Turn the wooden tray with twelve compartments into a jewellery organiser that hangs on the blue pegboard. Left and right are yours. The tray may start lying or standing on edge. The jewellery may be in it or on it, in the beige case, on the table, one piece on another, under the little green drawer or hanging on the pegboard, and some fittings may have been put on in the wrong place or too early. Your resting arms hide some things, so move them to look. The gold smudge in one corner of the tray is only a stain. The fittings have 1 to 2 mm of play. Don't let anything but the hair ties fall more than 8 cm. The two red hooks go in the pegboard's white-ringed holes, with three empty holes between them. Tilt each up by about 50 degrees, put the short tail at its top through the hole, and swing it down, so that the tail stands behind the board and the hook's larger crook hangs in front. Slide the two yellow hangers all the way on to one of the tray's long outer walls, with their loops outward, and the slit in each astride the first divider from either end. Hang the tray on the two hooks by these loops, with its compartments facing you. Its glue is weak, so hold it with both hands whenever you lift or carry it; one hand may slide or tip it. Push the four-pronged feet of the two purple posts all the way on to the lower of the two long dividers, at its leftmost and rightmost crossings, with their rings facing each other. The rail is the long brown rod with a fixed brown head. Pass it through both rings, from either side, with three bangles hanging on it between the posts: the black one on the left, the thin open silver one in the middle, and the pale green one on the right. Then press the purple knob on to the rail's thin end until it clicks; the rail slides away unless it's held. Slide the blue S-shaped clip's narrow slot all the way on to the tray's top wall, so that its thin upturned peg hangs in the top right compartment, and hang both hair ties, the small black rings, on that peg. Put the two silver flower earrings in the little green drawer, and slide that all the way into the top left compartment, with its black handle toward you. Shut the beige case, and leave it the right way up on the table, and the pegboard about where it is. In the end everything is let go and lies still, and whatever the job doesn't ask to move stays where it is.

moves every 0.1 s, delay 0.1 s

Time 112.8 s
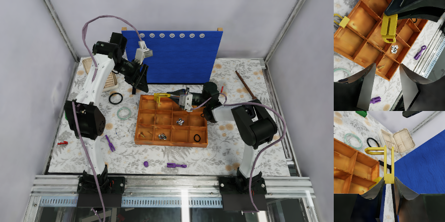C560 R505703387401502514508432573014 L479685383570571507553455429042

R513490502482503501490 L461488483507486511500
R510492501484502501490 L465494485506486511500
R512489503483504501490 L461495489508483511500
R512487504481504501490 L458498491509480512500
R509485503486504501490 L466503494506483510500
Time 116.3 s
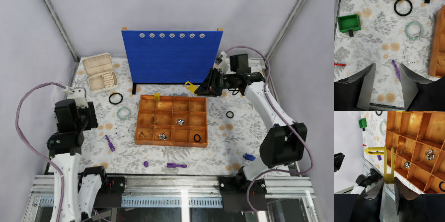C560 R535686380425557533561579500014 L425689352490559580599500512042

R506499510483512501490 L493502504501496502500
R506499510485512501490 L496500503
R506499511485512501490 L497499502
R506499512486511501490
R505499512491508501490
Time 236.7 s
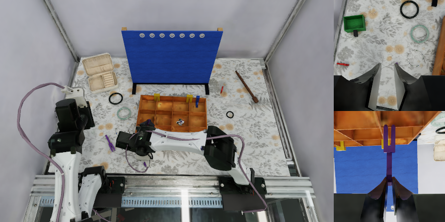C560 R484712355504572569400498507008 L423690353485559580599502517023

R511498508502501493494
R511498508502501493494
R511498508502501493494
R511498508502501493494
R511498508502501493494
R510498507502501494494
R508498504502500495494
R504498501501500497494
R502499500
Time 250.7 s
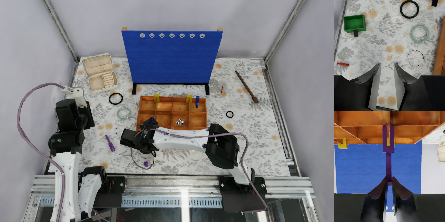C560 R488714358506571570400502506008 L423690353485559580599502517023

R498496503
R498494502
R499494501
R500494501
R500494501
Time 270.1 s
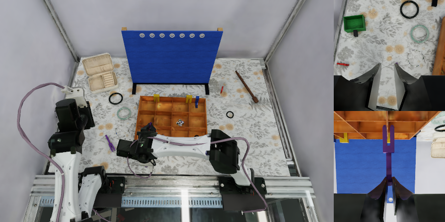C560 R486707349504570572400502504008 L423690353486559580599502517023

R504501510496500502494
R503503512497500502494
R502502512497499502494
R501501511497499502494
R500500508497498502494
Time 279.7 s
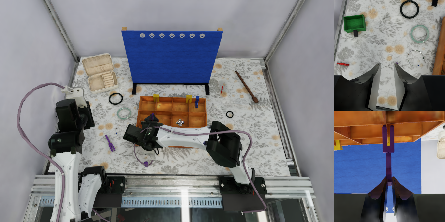C560 R488714363501569573400496505008 L423690353486559580599502517023

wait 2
R500495499
R500489498
R500483484
R499477471498499498493
R498473463498500498493
R497473458498500499493
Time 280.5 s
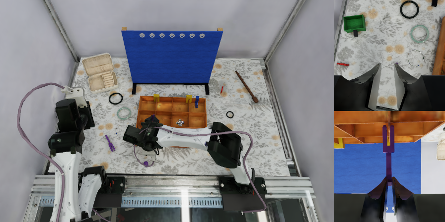C560 R488711358502570571400499504008 L423690353486559580599502517023

R500478464
R506484473498502498493
R507488485499503498493
R506490492
R503497502
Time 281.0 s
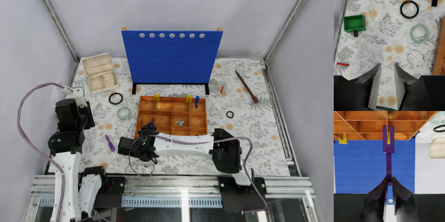C560 R487706349503572570400501503008 L423690353486559580599502517023

R502502508
R501503508
R501506510
R501508511
R501508512
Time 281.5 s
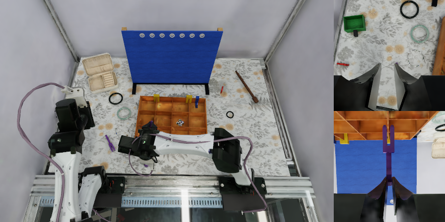C560 R488707351503572570400501504008 L423690353486559580599502517023

R500507511
R499506508
R499506508
R499507508
R500508509
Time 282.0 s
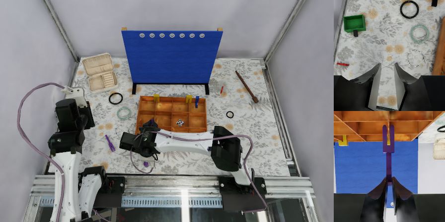C560 R488709354503572570400500504008 L423690353486559580599502517023

R500507508
R499505505
R499504503
R499504501
R500504501
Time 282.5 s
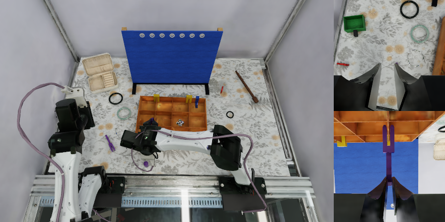C560 R488710355503572570400500504008 L423690353486559580599502517023

R500504501
R500504501
R500504501
R500504501
R500504501
R500504501
R500504501
R500504501
R500504501
R501504501
R501504501
R501504501
R500503501
R500503501
R500503501
R500503501
R500502501
R500503501
R500502501
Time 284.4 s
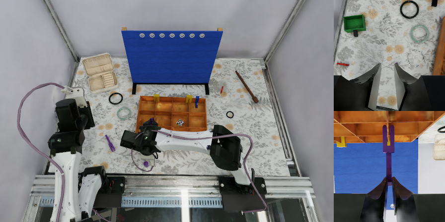C560 R488710355503572570400500504008 L423690353486559580599502517023

hold
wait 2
R501500507 L511510506499504496500
R501500513 L521520512498508492500
R501499513 L521520512498508492500
R500499512 L527525513496510489500
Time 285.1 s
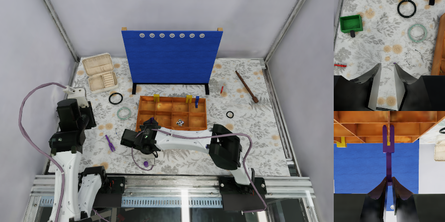C560 R488711358504571570400501505008 L426694354491561579599499512023

R499499509 L531524514497510487500
R497500507 L533523514498511487500
R498500505 L537527511497511485500
R498500503 L539527510497511484500
R497500500 L537524508497511485500
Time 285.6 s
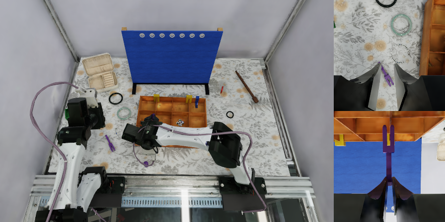C560 R489711361504571570400501505008 L436704357508567574599487501023

R497500499 L538525505496511485500
R498500499 L540525502496511484500
R498500499 L537521500496510485500
R498500499 L536521497496510486500
R498500499 L532517496496509487500
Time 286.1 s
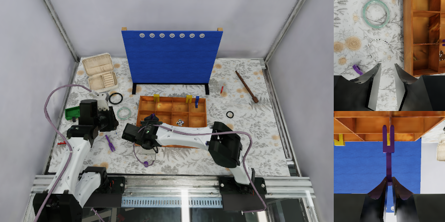C560 R489711361504571570400501505008 L447715358527570566596473491023

R498500499 L530516495496508488500
R498500499 L526514495496507489500
R498500499 L520510496497505491500
L517508495497505492500
R498500499 L515507495498504493500
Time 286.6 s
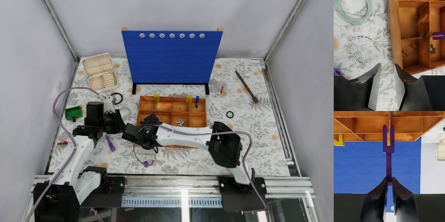C560 R488711362504571570400501505008 L454720356537570561592464485023

R498500499 L515508494497504493500
R498500499 L515509493497504494500
R498500499 L514508493496504494500
R498500499 L514508494497504494500
L512507494497504494500
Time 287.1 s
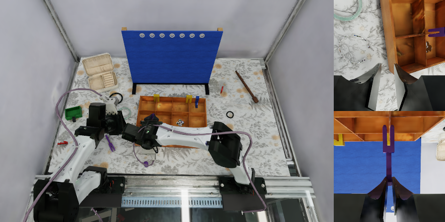C560 R488711361504571570400501505008 L457722355542570558590460483023

L510506494497503495500
L508504495498503496500
L507502496499502497500
L507502496499502497500
L506503496498502497500
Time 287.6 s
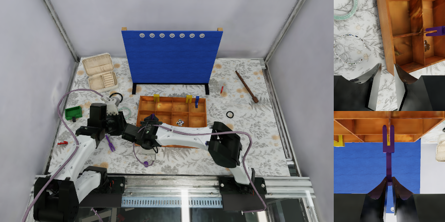C560 R488711361504571570400501504008 L459723355544570557589458482023

L505503496498502497500
L505503496498501497500
L505503496498501497500
L505503496498501497500
L505503496499501497500
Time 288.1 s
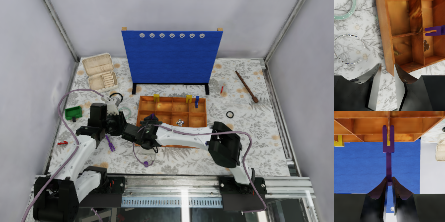C560 R488711361503571570400500504008 L459723355544570557589458482023

L505502496499501497500
L505503496499501497500
L505502496499502498500
L505502496499502498500
L504502496499502498500
L504502496499502498500
L505502496499502498500
L505502496499501497500
L504502496498501497500
L504502496499502498500
L505502496499502498500
L505502496499502498500
L504502496499502498500
L504502496499502498500
L504502496498502498500
R501503499 L504502496498501498500
R501506499 L505502496498501497500
R501509498501500500493 L504502496499501498500
R501510499 L504502496499502498500
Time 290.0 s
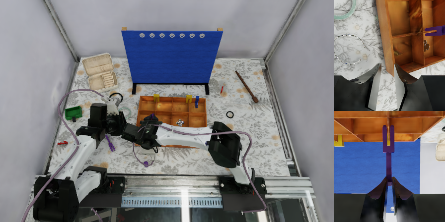C560 R488711361503571570400500504008 L459723355544570557589458483023

R502511499 L504502496499502498500
R503509499 L504502496499502498500
R503508499 L505502496499502498500
R503508499 L504502496498501498500
R504508498 L504502496499501498500
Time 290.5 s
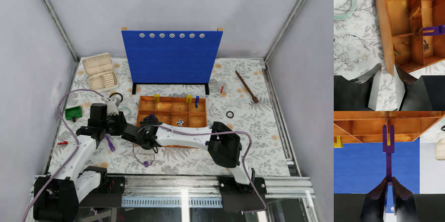C560 R487711362502571570400499504008 L459723355544570557589458483023

R504508498 L504502496
R504508498 L504502496
R504508499 L504501496
R504508499 L504501497
R503506499 L504501497
R502504499 L504501497
R502504499 L504501497
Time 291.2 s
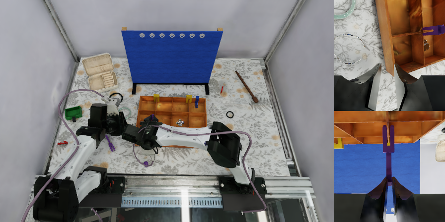C560 R488712361503571570400500504008 L459723354545570556589457482023

R502504499 L504501497
R502504499 L503500497
R502504499 L502499499
R502503499 L501498500
R501502499
hold
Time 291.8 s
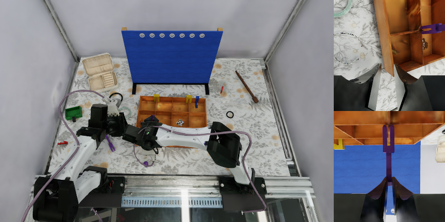C560 R488713361503571570400500504008 L460724354546569556588456482023

hold
hold
hold
hold
hold
R500502500
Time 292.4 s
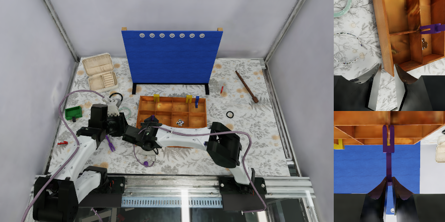C560 R488713361503571570400501504008 L460724354546569555588456482023

R500506500
R500506500
R499507499
R499507499
R500505499
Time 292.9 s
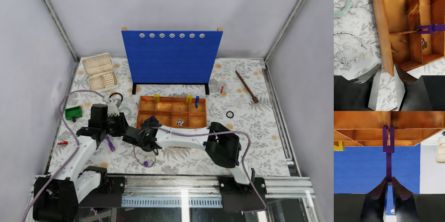C560 R488715361504571571400501504008 L460723354546569555588456482023

R500503499
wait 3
R500503500
R500506500
R500507501
R500509501
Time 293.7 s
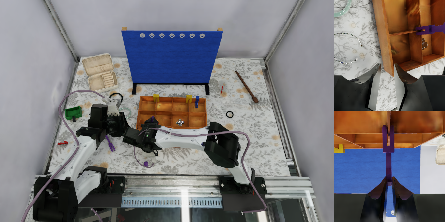C560 R488717361504571571400500505008 L460723354546569555588456482023

R499509501
R499508501
R500509501
R500509501
R500508501
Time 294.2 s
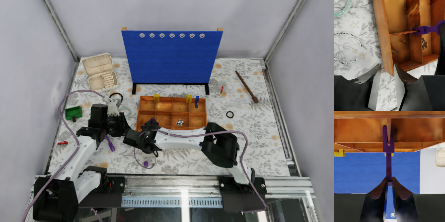C560 R488721361504571571400500505008 L460723354546569555588456482023

R499508501
R499509501
R500509501
R500512501
R500514501
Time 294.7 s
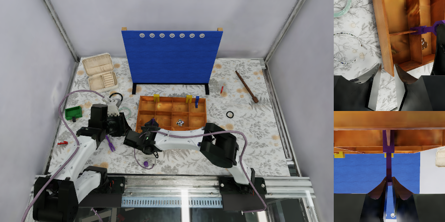C560 R488722361504569572400501504008 L460723354546569555588456482023

R500516502
R500516502497500501493
R499516501496500500494
R499516500496500500494
R499516500495500500494
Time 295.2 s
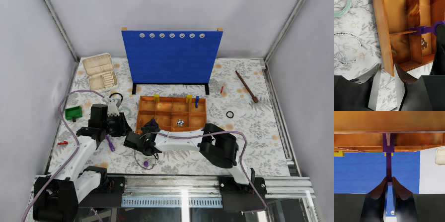C560 R488722361504568574400500504008 L460723354546569555588456482023

R499516500495500500494
R499516500495500501494
R499516500495500501494
R499516500495500500494
R499508500498500500494 L499503495495496502529
R500500500501500500494 L497505490491491503529
R501500501500500500534 L494508485487486506521
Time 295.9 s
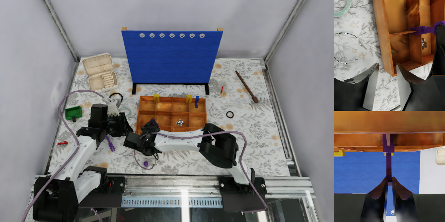C560 R488722361504567574400500505008 L460724353545570555588455484051

R501500502500501500534 L490508481485482509500
R501491498500501500529 L485508480485480512500
R501482494 L481508479485478514500
R508470497499504503500 L477509478486476515500
R514457502498508508500 L474508477487476516500
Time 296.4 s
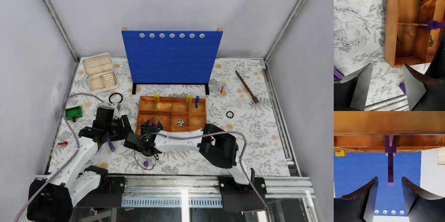C560 R489721360505568574400502506040 L459726347529581550593463507052

R514460504499508509500 L477506482491481514500
R522457511498512514500 L474504483493481515500
R529458518498515517500 L472503483494480516500
R527466518497513515500 L476502486495484514500
R531468518496515517500 L472500486497483516500
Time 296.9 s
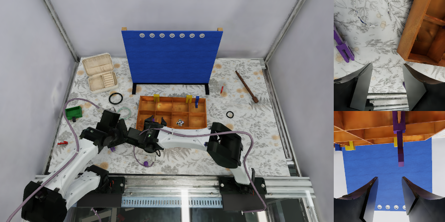C560 R496712364508568573402491519040 L453727341509588547593476527052

R533472516495516519500 L468500485498481518500
R527478510495512515500 L472499488499485516500
R532479511495514517500 L468499489500484517500
R536480511495515518500 L464499490501483519500
R541481511495518520500 L463505492502484519500
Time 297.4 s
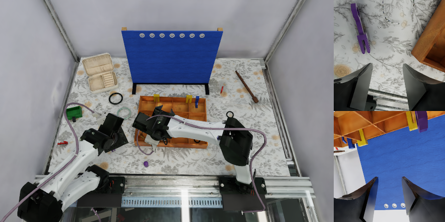C560 R505706369509570570409476535040 L447728338490588547590487542052

R545478513495520522500 L463511494503486519500
R545478511496520524500 L469511495502489515500
R544481508496520524500 L475511494500493513500
R543484505497520524500 L483505496500496509500
R540484504497520524500 L486503497500497508500
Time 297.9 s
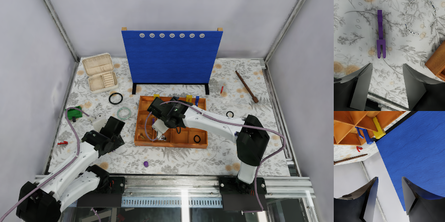C560 R522700375511574567429459557040 L441729337477585547586495551052

R540486502498520524500 L487503496499497508500
R539486501498520525500 L487504496499497508500
R539487499498520525500 L487504496499498508500
R537487498499520525500 L487504496499498508500
R536488497500520525500 L488504495498499508500
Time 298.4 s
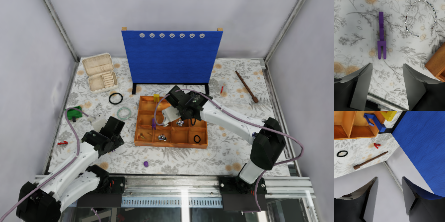C560 R538696377511576564458445572040 L441729337477585548585494552052

R535490495500520525500 L488504495498499507500
R534491494500519525500 L488504495498499507500
R533490494501519526500 L488504495498499507500
R531490492502519526500 L488504495498499507500
R529491491503519526500 L488504495498499507500
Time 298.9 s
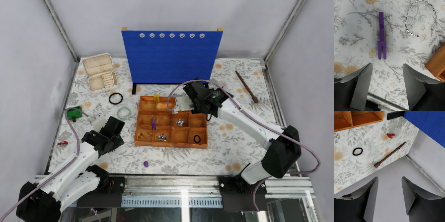C560 R554694376511578562492438578040 L441729337476585548585494552052

R526491491503519526500 L488504495498499507500
R525492491504519526500 L490504495498499506500
R523492492505519526500 L492503496498499505500
R522493490505519526500 L494503496498500504500
R520492490506519527500 L495503495498500503500
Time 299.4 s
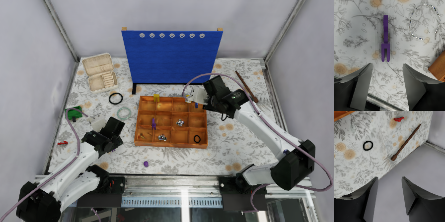C560 R567694372511578562526438574040 L439729337473583548585497553052

R519492491507519527500 L496503495498500503500
R517492491508519527500 L496503495498500503500
R516492491508519526500 L497503495497500503500
R514492491509518526500 L497503495497500502500
R513492491510518526500 L497503495497500502500
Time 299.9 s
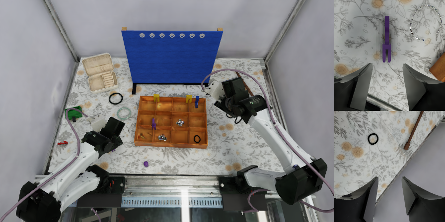C560 R578693367510577563559444558040 L439730337472583548585498553052

R512493490510518526500 L497502496
R510492490511518526500 L498502496
R509492491511517526500 L497502496498501502500
R508492492512517525500 L498502496
R502491497510511520500 L498502496
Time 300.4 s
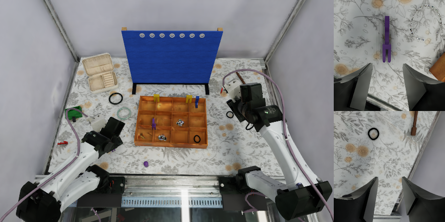C560 R586693361510574567583457535040 L439730337472583548585498553052

R500491498510510519500 L497503495497500502500
R498491500510508517500 L497503495497500502500
R500493498510509517500 L497503495497500502500
R498491500509506514500 L497502496498500502500
R497490502509505513500 L497502495498500502500
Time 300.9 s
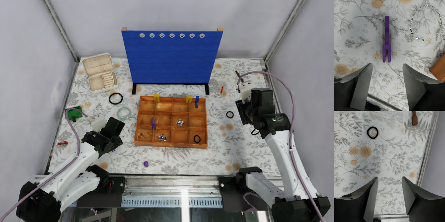C560 R590694357511571569593468518040 L438730337472583548585498553052

R497490503509505512500 L498502496
R499491501509506513500 L498502496
R500491500510506513500 L498502497
R499489502510505512500 L498502497
R496490504509502509500 L498502497
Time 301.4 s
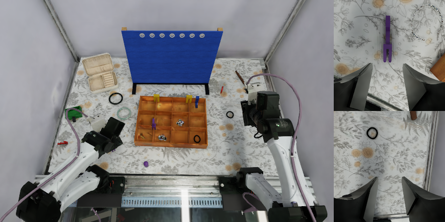C560 R592694355512570571597476507040 L438730337472583548585498553052

R493490507508499507500 L498502497
R493490507507498505500 L498502497
R493490507507497505500 L498502497
R494489507507497504500 L498501497
R494489507507497504500 L499501497
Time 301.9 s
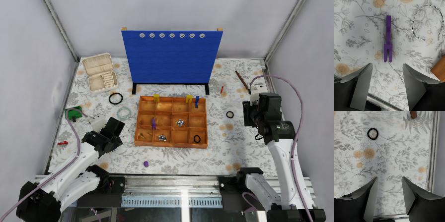C560 R592694355511569571598479505040 L438730337471583547585499553052

R495489507507498504500
R495489507507498504500
R495489507507497504500
R495489507507497504500
R495489507507497503500
